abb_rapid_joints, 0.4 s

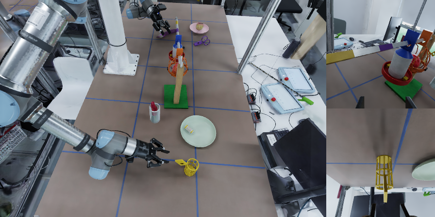R joints 61 -118 78 17 84 230, 417 -854 196, 85 -1 -53, 1 100 0, 45. L joints -12 -105 -117 -149 -63 -39, 363 58 274, 60 -66 -45, -63 -74 24, 70. Camera 406 -1129 996, -2 57 -82, 100 7 2
T_ROB_R: MoveAbsJ [61.3,-118.3,78.1,17.2,84.4,230.2], vmax, fine, tool0;
T_ROB_R: g_MoveTo 44.6;
T_ROB_L: MoveAbsJ [-11.9,-104.8,-116.9,-148.6,-63.5,-39.4], vmax, fine, tool0;
T_ROB_L: g_MoveTo 70.3;

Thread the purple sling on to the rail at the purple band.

T_ROB_R: g_MoveTo 45.2;
T_ROB_L: MoveAbsJ [-9.2,-81.2,-133.9,-137.8,-62.6,-94.7], vmax, fine, tool0;
